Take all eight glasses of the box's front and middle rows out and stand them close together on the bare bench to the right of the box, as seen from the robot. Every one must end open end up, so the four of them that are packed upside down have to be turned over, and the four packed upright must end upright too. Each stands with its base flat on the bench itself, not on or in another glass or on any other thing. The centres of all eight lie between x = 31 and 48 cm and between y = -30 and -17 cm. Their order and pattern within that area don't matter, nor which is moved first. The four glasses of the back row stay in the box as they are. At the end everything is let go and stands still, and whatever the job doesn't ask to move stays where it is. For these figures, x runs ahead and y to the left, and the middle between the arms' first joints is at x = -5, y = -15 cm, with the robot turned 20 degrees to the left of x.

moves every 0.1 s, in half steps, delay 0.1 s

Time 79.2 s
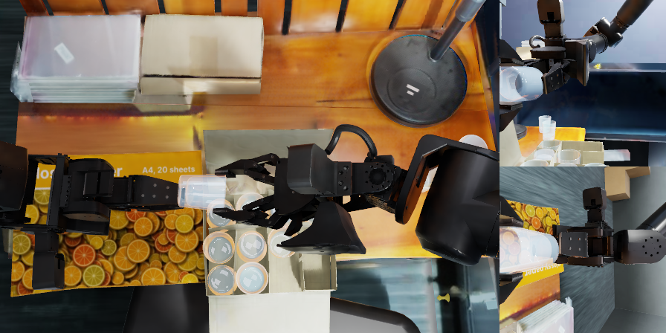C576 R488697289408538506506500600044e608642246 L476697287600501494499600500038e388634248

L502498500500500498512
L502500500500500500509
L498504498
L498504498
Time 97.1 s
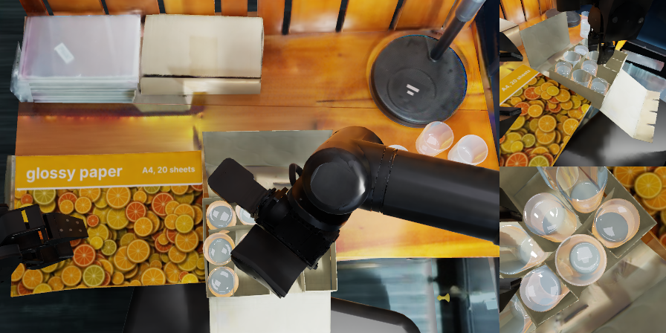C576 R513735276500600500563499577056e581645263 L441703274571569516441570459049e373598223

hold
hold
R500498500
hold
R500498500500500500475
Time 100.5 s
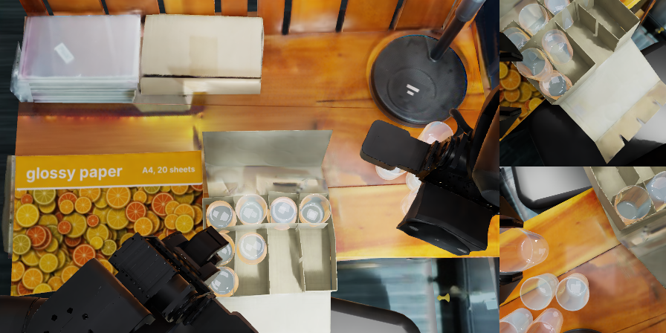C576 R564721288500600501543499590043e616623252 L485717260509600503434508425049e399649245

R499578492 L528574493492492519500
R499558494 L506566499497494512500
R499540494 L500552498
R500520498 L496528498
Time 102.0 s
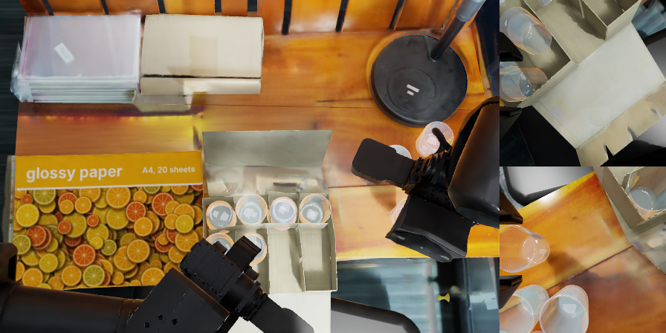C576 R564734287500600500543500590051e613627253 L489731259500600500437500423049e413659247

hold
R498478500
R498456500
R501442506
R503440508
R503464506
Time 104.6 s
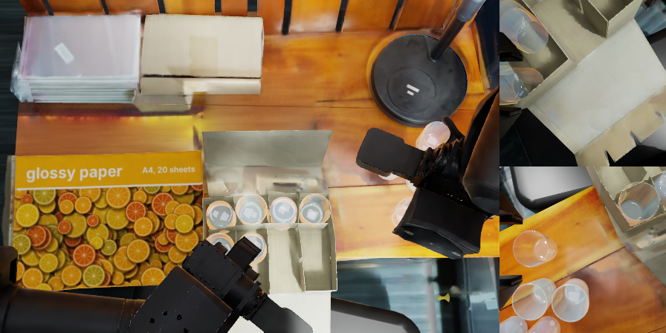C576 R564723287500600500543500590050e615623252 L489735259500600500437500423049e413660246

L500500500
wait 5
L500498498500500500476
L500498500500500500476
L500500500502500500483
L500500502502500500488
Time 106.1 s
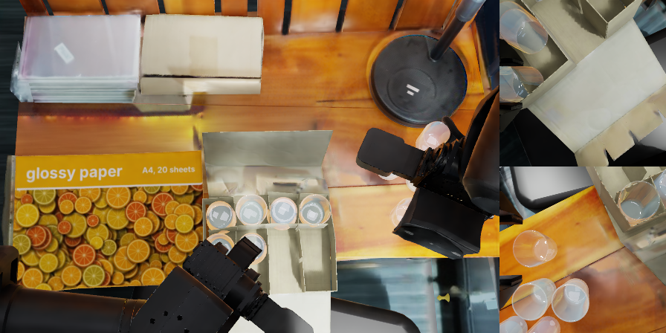C576 R564723287500600500543500590051e615623252 L489733259500600500437500423038e413660247

L500416500
L500394500
L499398506505506487490
Re499486508 L497408510510510477490
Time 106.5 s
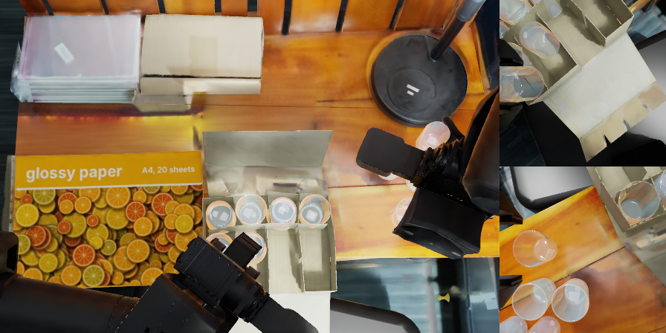C576 R564723287500600500543500590050e615623253 L489714259503600501435503424038e408654249

R480492500500500500519e488490519 L489432515517516464490e406432481
R460484504500500498519 L490450521522524452490e375402453
R426472503500500500514 L478464522520524452490
R406466503 L475472530522524452490
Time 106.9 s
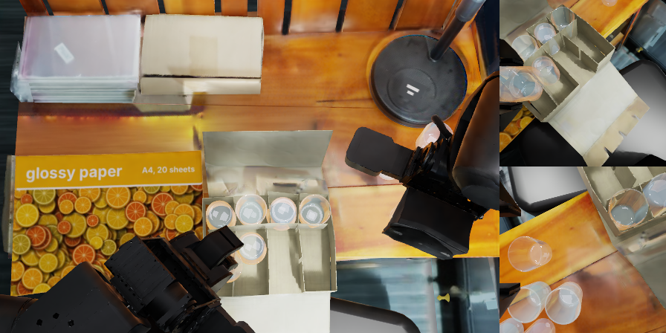C576 R556719287502600500543499590068e611623257 L487704263535593512431534437038e389637243

R392464502503496516500 L469482535522524454490
R388462504507492529500e486486517 L463490538522522456490
R406466501510488541500e523476490 L460496542522522456490
R426470501514484547500 L460500542520522456490
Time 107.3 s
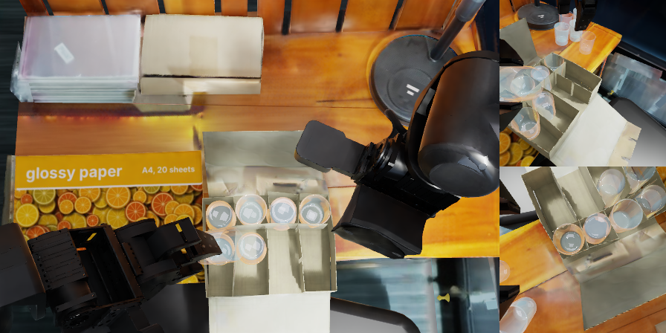C576 R534711288481598504538503592069e609624259 L483700269570570515441569458038e377618234

R439474496513484549500 L458500544522522456490
R435476488511484551500 L458500542522522456490
R437478490513486551500 L460502542522522456490
R437482488511486551500 L462502542522522456490
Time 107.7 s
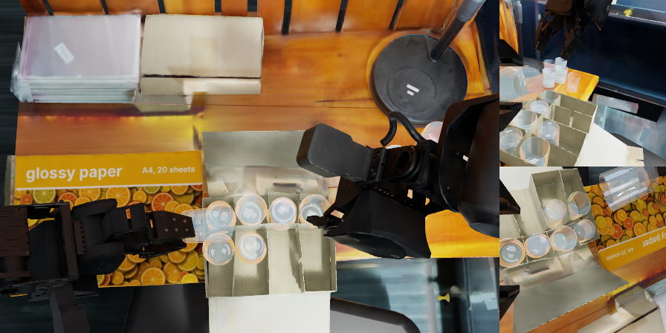C576 R520704289445583511525504597069e617623250 L477698277593537509465592480038e378619236

R439482488509484551500 L462502544520522456490
R441484491509486549500 L464500544522522456490
R441488493511486549500 L480500544517516466490
R437488492511486549500e474568480 L498500542512510477490
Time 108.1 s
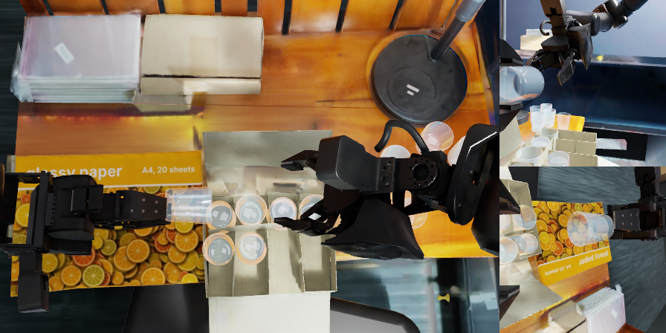C576 R506698288417555509512502599069e617630245 L472697284600505496495600497038e384629244

R427498495505490536500e459570496 L521498526507504489490
R418502500502496526500 L535502511
R430500501501496514500 L524498502
R452504501 L510496499e504510496
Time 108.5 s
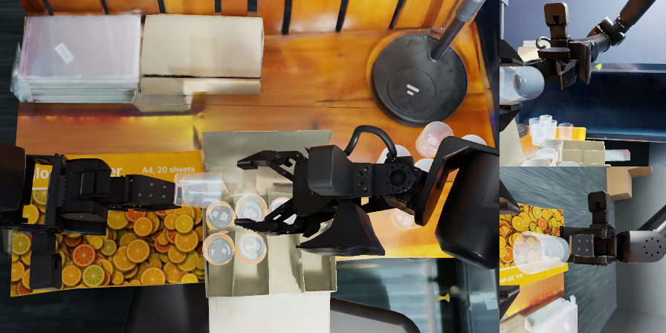C576 R491697288407537505506500600069e611640245 L476697287600500494500600500038e388634248

R476502502500500500462 Le501508494
R492500499500500500462
R500502500500500500472
R498500496500500500488
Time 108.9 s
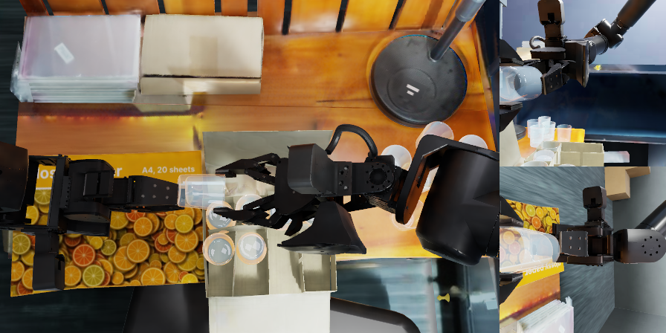C576 R488697289408538506507500600044e608642246 L476697287600500494500600500038e388634247

R498500496500500500488
R497500494500498500488
R497502494
R497502494
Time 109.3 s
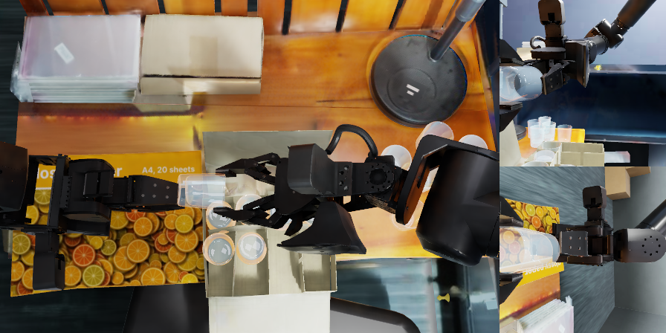C576 R488697289408538506507500600044e608642246 L476697287600500494500600500038e388635247

R497502494
R497502494
R495500494
R497500494
R497500494
R497500494
R497500494 L500498500500500498514
R497500494 L500498500500500498512
R498500496 L500500500500500500509
L498504496
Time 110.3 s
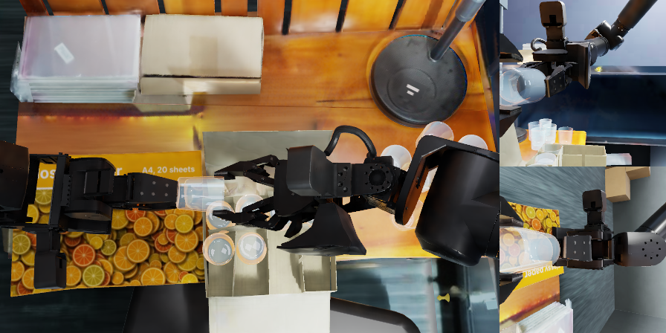C576 R488697288408538505505500600044e608642246 L477696287600499495501600500048e388635247

L498504496
L498504496
L498502496
R524500502 L483508494
R548500499500502498490 L469514491
R581506506494506478490 L491528485493494515500
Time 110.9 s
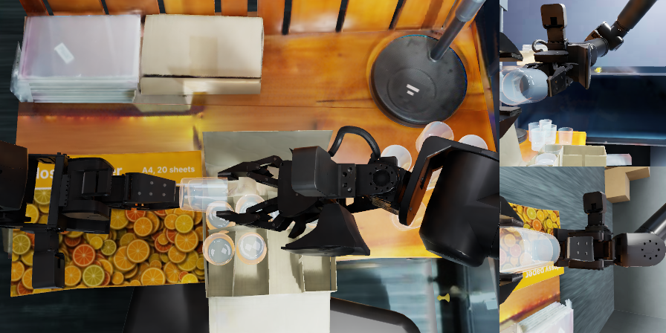C576 R493697288408539506506500600044e611639245 L474696287600499494501600501048e387634246

R597504507490508463490 L522536476486488527500
R600494515492508453490 L537524470481484534500
R596494515489510447490 L536520475480480542500
R592492515489510447490e515450513 L536516475480480542500
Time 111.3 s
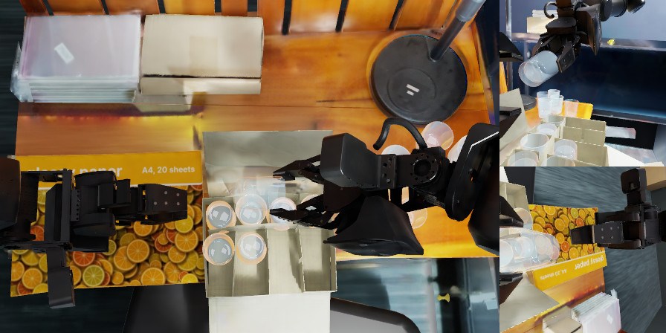C576 R513700289427568506515507599044e619628244 L479704285596527507474596488048e384630242

R592492517491508447490e504460522 L540514472478480542500
R590490520489510447490 L540516472478478542500
R590490520489510447490 L541514470478478542500
R588490522491508447490 L541514466478480542500
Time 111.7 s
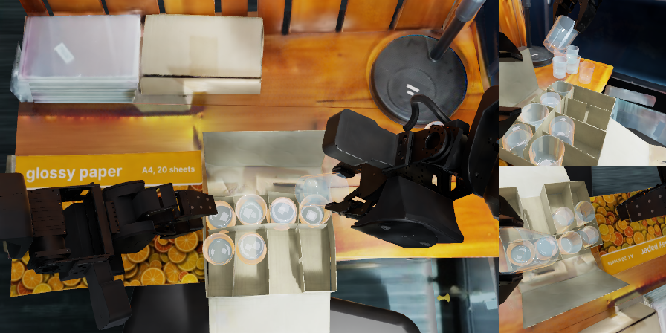C576 R533701290460592501525510596044e617621250 L486709282579560516447578467048e382628239

R590494522489510445490 L543514468478480542500
R590496522489510445490 L545514470478480542500
R590496520489510445490 L545514470478480540500
R592498517487512445490 L544518472480478540500
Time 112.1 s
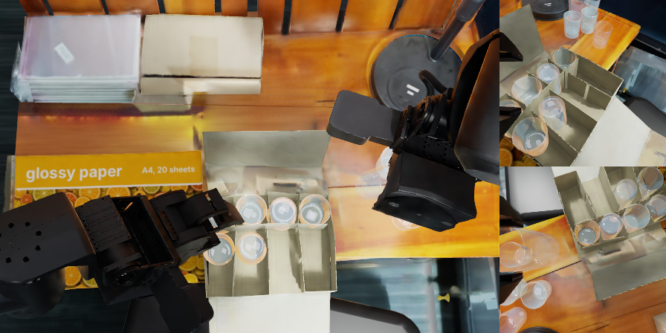C576 R553701293500600494535506594044e609615262 L493713278550585516432550446048e390638242

R592500515487512445490 L540522474480478542500e597600529
R613502526491510451490 L534528479478480542500e612590534
R623508527494508460490 L527538483478478544500
R600528515496504478490 L519552490482480542500
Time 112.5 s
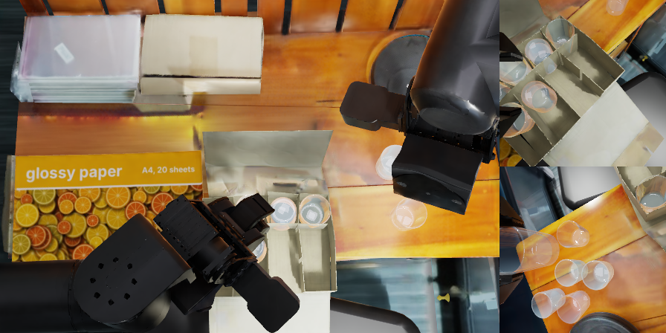C576 R573703295531594484542501591044e599606271 L499718274517598506432517429048e409655249

R571544507499502494490e506480499 L513564491483482538500
R542560502e496498502 L502560496492490523500
R532568503 L498550500499498508500
R512578501 L494530497
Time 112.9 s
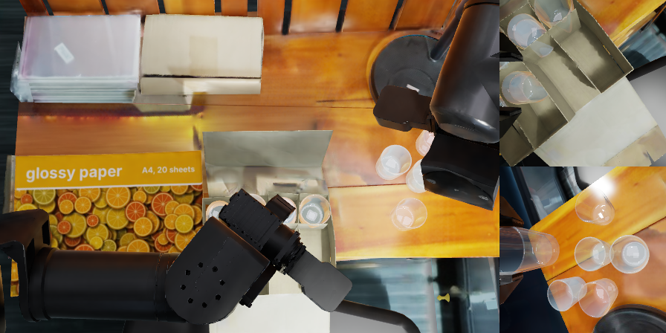C576 R582714297533593485543500591044e598607271 L501729273501600501437501422048e424661254

R505584493 L497512494
R501582494 L502504496e501492514
R503580494 L500502496e501492516
R504560496
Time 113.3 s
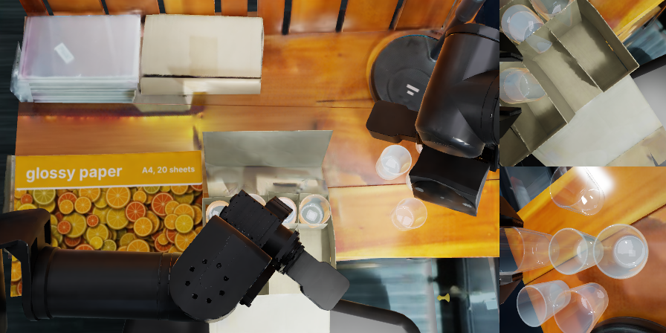C576 R583730297533593485543500590044e594615272 L501730273500600500437500422048e424661254

R503540494 L500502496
R502518500 L500502496
R502506500 L500502496
L500502496
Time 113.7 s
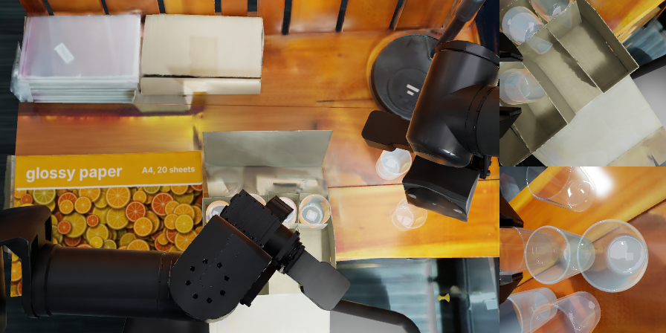C576 R583735296533593484543500590044e591620272 L501730273501600500437501422048e424661255

L500502496
hold
hold
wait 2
R502500500500500500514
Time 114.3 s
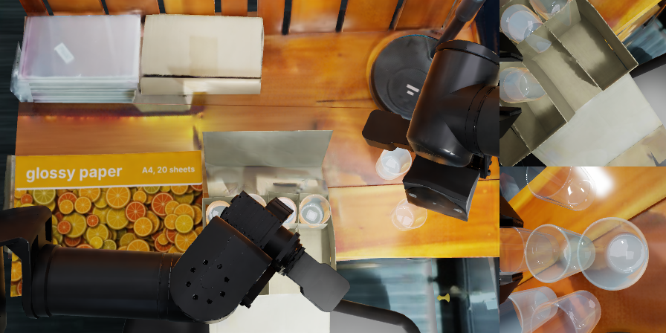C576 R583735296533593484543500590044e591620272 L501731273500600500437500423048e424661255

R500500500500500500507
hold
hold
hold
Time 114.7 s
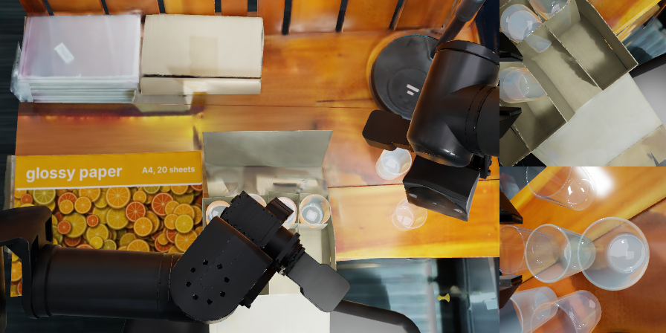C576 R583735296533593484543500590051e592619272 L501731273500600500437500423048e424661255

hold
R496478502
R492458505
R491444509
R491440509
R493462507
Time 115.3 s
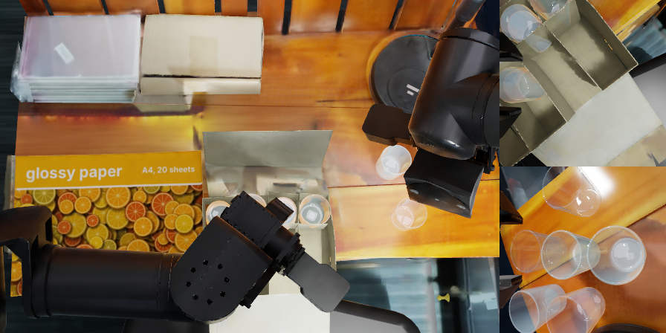C576 R582726296534593483543501590051e593615272 L501731273500600500437500423048e424661255

R497486506
hold
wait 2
L500506500
L500512500
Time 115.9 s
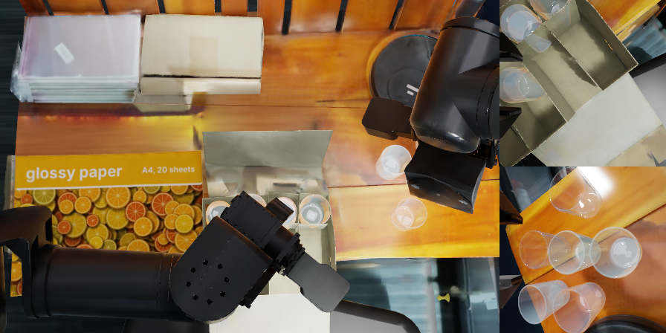C576 R581725297533593484543500590051e594613273 L501731273501600500436501423048e424661254

L498516496
L497518494
L498516496
L498510496
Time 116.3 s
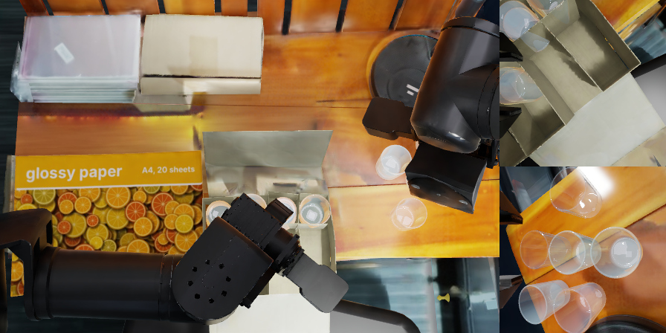C576 R581724297533593484543500590051e594613273 L501734273500600501436501423048e424661254

L500506498
L500506498
L500506498
L500506498
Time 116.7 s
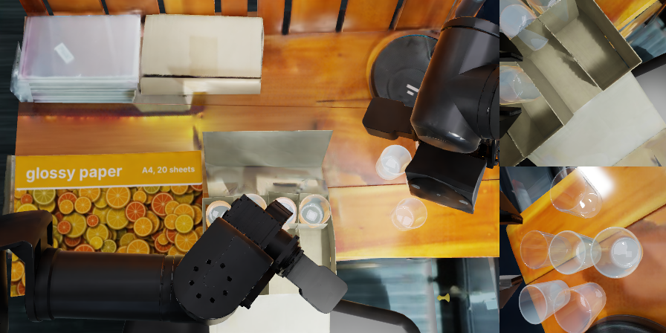C576 R581724297533593484543500590051e594613273 L501734273500600501436501423048e425661254

L500500500
L500500500
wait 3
L498498500
L498498500500500500476
L500498502502500500476
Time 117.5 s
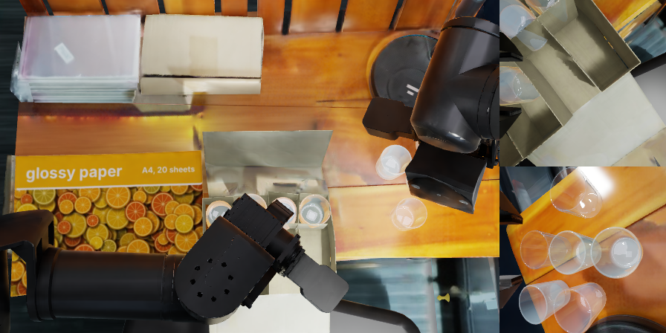C576 R581724297533593484543500590051e594613273 L501734273500600500436500423042e425661254

L498500500502500500484
L498500498500500500488
L498500498500500500488
L498500498500500500488
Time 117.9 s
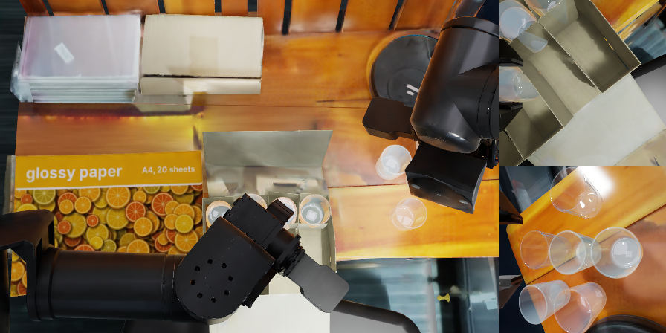C576 R581724297533593484543500590051e594613273 L501734273500600501436501423038e425661254

L498476496
L497452492
L500418498
L500394498
R476492496500500500519e479488512 L501394506507506487490
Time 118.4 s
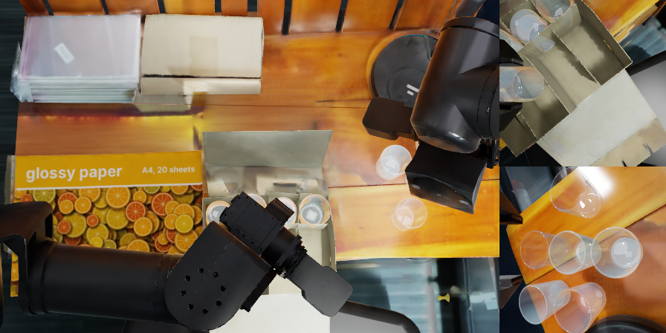C576 R581724297533593484543500590051e593612273 L500719272499600500437500423038e421657257

R453484494500500500519e467486517 L497408506510510477490e446454523
R418472500502498500514 L485432509515516464490e400448487
R395464494 L481450510522524454490
R374464490506494522500 L467468507520524452490
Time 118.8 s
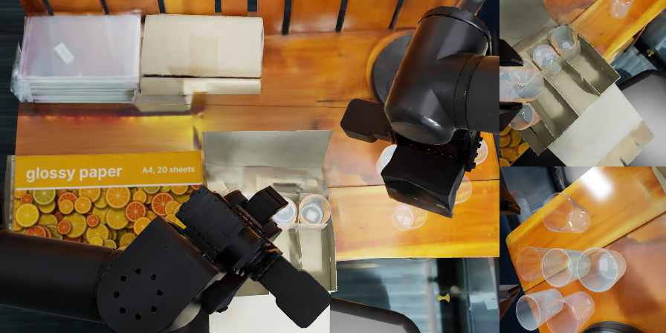C576 R567719295535592484543500590069e589611275 L498705274525596510430525433038e405646255

R376466489510492539500 L465474509519524450490
R399468491513490549500e558464480 L457482516522524452490
R411472494515488557500e579470466 L455490516522524454490
R429472493515488557500 L450498521520522456490
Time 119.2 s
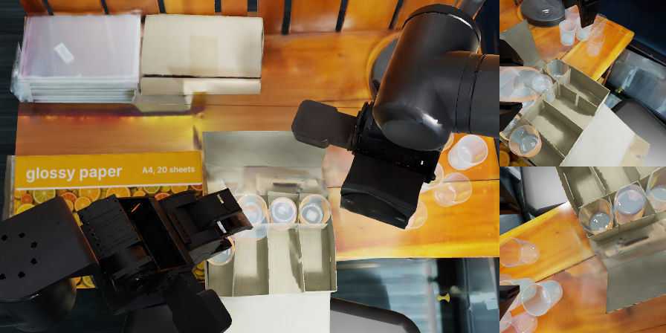C576 R545713293502600494536505593070e596608272 L492700277562577516436561453038e383629242

R426472487513488557500 L448500521518522456490
R422472487515488557500 L448502523520522456490
R422474485514490559500 L448502525522522456490
R424476483512490559500 L446502525520520456490
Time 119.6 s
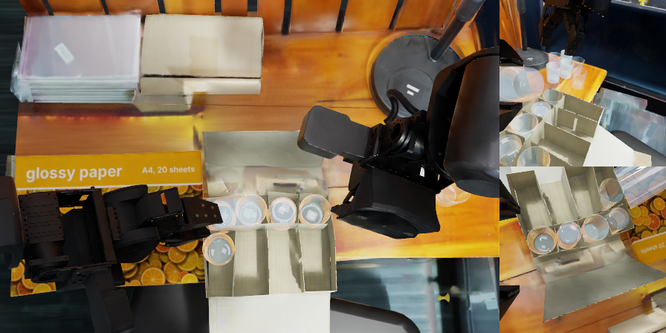C576 R528707292461592503524507597070e611609261 L484698280588546511457587475038e379622238

R426478483513490557500 L450500525520522456490
R428480479511490555500e529558449 L450502525520522456490
R428482479511490557500e516568454 L450500527520522454490
R426482487511490557500 L462500528517516464490
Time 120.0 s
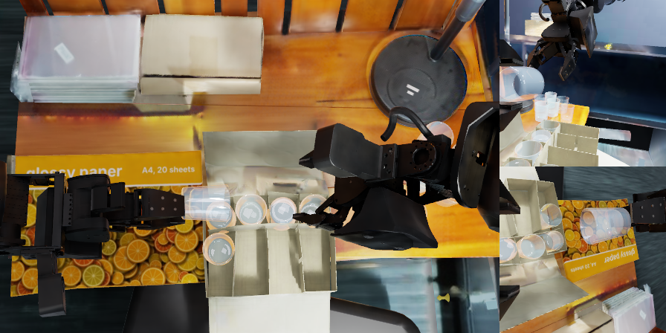C576 R512700289425566507513504599070e617619252 L475697283599510498490599494038e383628243

R428484485511490555500 L477500530512510477490
R417490492508494543500 L508498517507506489490
R407500495505496530500 L531502507
R422498499503498514500 L524498500e506514495
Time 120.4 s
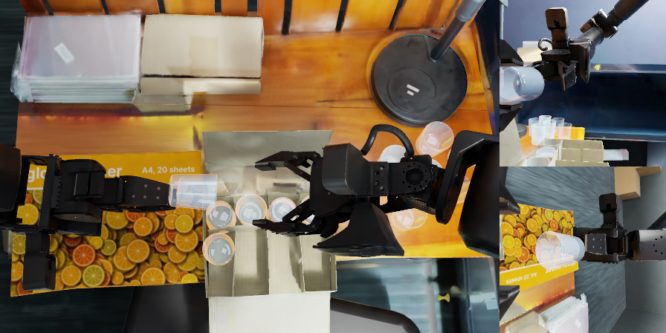C576 R495697288408539506506500600070e613630251 L475697287600501494499600500038e388634247

R446502501e469532509 L510496499e501510494
R472500503500500502461e484520501
R488498501500500502461
R498502502500500500472
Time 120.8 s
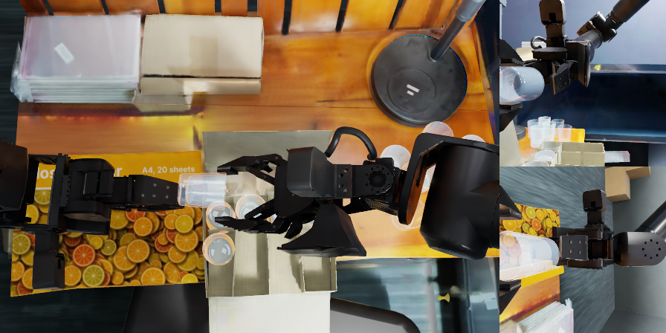C576 R489697288408538506507500600044e607635253 L476697286600501494499600500038e388635247

R498498496500498500488 L500496502
R498498496500498500488 L500496502
R496500496500498500488
R496500496
R496500496
R498500496
R498500496
R498500496
R498500496
R498500496
R498500496
R498500496 L502498502500500498514
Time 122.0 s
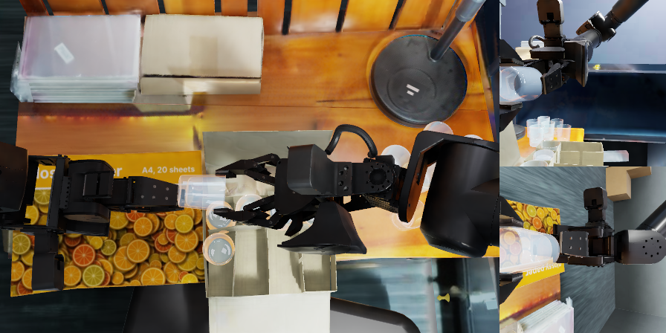C576 R488697289408538506506500600044e607635253 L476697286600501494499600500038e388635247

R498500496 L502498502500500498512
L502500500500500500509
L498506498
L498506496
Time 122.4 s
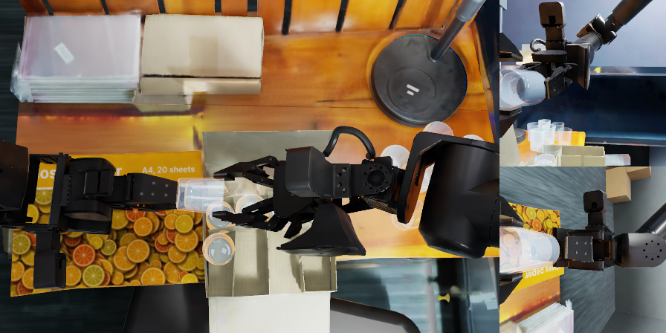C576 R488697288408538505505500600044e608635253 L477696287600499494501600500048e388635247

L496508496
L496508496
R524500502 L476508496
R548500499500502498490 L455508494
R578506497494506478490 L428518485492492519540
R592502495490508461490 L415524474485486534540
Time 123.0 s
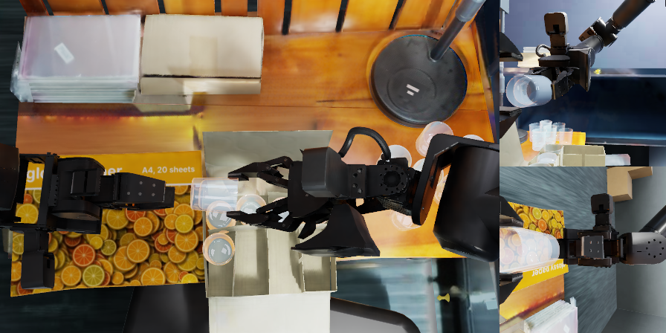C576 R497699287411545505507502600044e612630251 L469696287600503497497600499060e385631244

R590492500489510451490 L406524457480482540540
R584490498489510449490 L409524448478480542527
R582490496489508449490e516448504 L414526444480482542515
R584494500489508447490e503458514 L425522447481486536506
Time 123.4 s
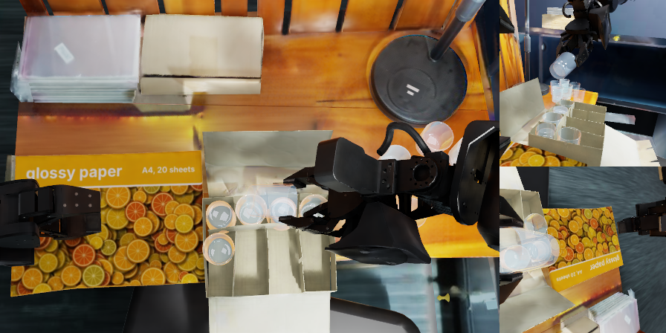C576 R517701285435576505517508598044e619618250 L450700280594533510469594484104e377616234

R579490503491508447490 L446516459488492521500
R579490503491508447490 L461514470493496511500
R579490503489508447490 L478510480495500507500
R579494505489510447490 L489508487
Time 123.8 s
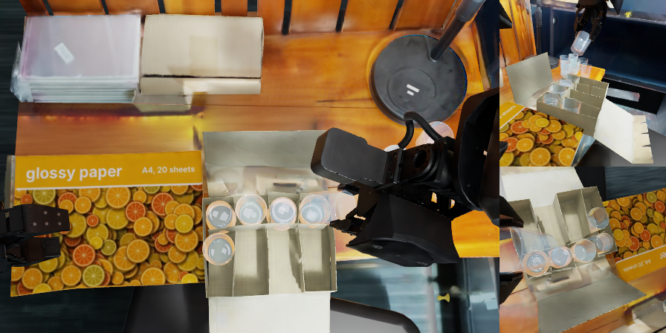C576 R535701283471596499528509596044e615611257 L442702275590543512461589477105e374608230

R579494507489510447490 L495506490
R581496504489510447490 L495506492
R583498504489510447490 L495506492
R584500500487510445490 L495506492
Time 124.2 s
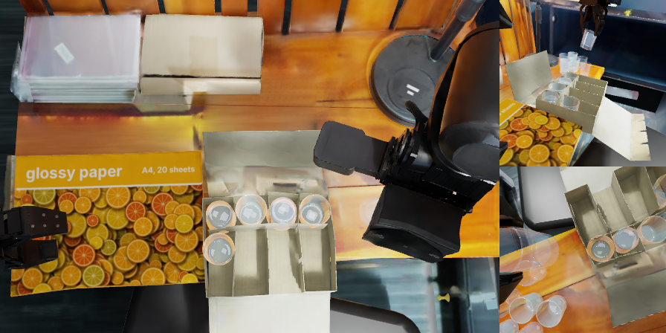C576 R552701282510599492538504593044e606608266 L442702275590543511460589477105e374608229

R594508499488508455490 L495506492
R605516502491508465490e479472516 L495506492
R588532498496506480490e504486500 L497504494
R566542502501500492490 L498502498
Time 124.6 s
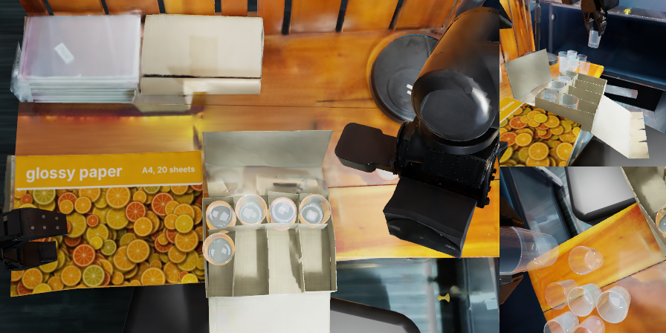C576 R571705282533593485542500591044e600607270 L441702274589543511460589477105e374608229

R536560495
R513574489
R505580491e475524512
R501582492e467522515
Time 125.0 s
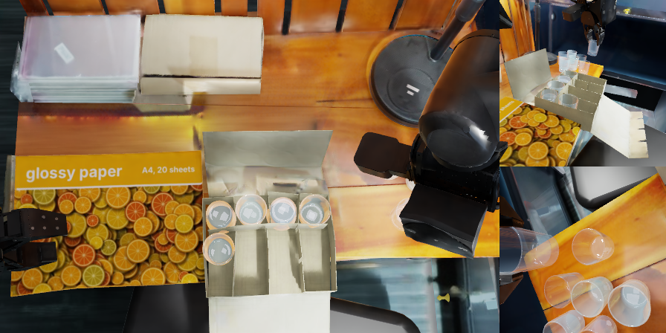C576 R575719281533593484543500590044e600612269 L441702274589544511460588477105e374608229

R508576499
R506576497
R503558494
R501540494
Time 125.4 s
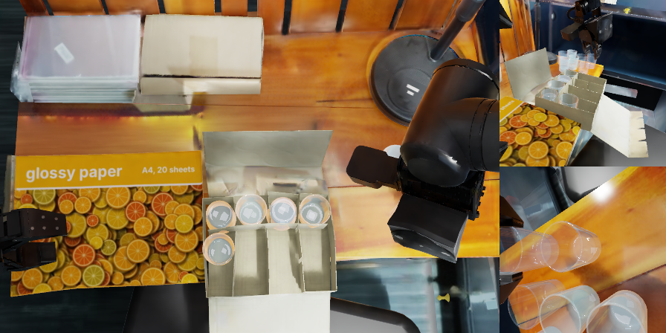C576 R576733281534593484542500591044e595617271 L441702274589544511460588477105e374608229

R500518498
R500506500
hold
hold
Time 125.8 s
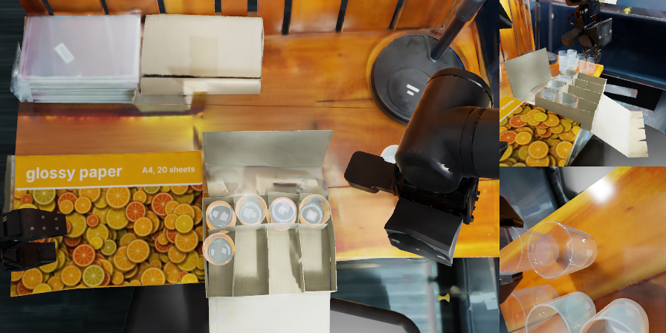C576 R576735281534593484542500591044e593620271 L441702274589544511459588477105e374608229

R500500502500502500514
R500500502500502500507
hold
hold
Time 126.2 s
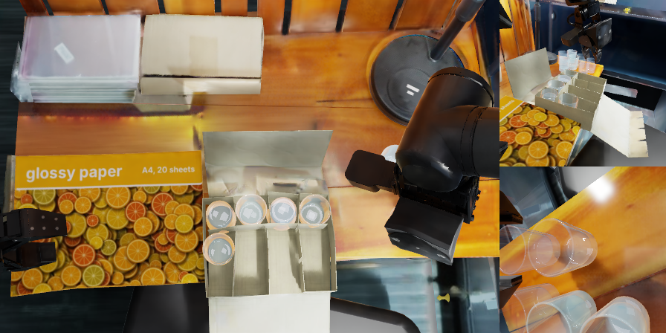C576 R576735281534593484543500590051e593619271 L441702274589544511459588477105e374608229

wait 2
R494478501500500500505
R490454503500498500505
R483432510500490502500
R477424512500484504500
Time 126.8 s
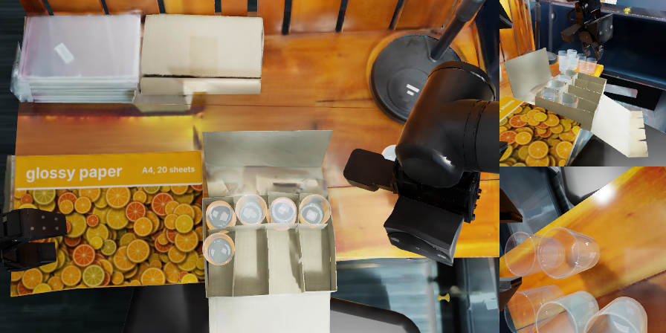C576 R574728281534593484541501591055e593615272 L441702274589544511459588477105e374608229

R457438508499476508500
R442454505499470508500e470446523
R417474498499458510500e446456529
R405488495497448512500
